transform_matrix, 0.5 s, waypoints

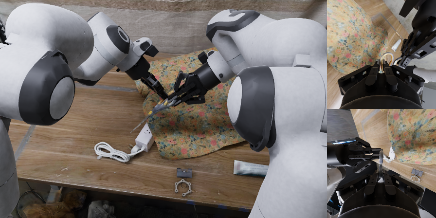R 515 -42 234, -28 75 -60, -15 -66 -74, 10. L 562 1 203, -10 -64 -76, -74 -47 49, 9. Camera -157 -96 953, 66 9 -75, 13 -99 0
right matrix: 0.947 -0.151 -0.282 0.515 0.117 -0.657 0.745 -0.042 -0.298 -0.739 -0.604 0.234; gripper: 0.010
left matrix: 0.669 -0.737 -0.096 0.562 -0.608 -0.468 -0.642 0.001 0.428 0.487 -0.761 0.203; gripper: 0.009

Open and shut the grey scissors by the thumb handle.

right matrix: 0.947 -0.149 -0.284 0.516 0.117 -0.663 0.740 -0.040 -0.299 -0.734 -0.610 0.235; gripper: 0.000
left matrix: 0.670 -0.736 -0.098 0.560 -0.607 -0.466 -0.644 0.002 0.428 0.491 -0.759 0.205; gripper: 0.000
